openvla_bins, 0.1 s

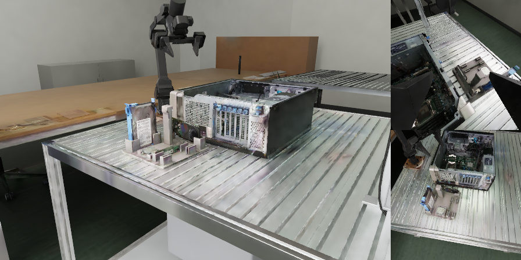R -38 -274 1048, 26 83 -49, -94 11 -31, 86. Camera 373, 0 -95 -30

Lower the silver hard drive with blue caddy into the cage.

125 131 126 130 124 131 138
